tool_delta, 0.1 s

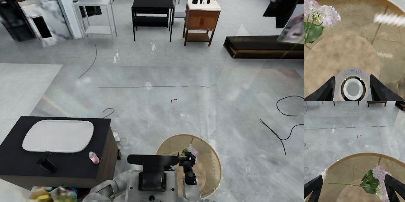R 249 1174 496, 1 35 94, 100 2 -2, 89. L 183 1375 459, 79 61 5, 7 0 -100, 49. Camera 1464, 0 75 66, 100 0 0

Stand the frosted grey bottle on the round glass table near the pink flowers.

R498502500 L498500498500500500505
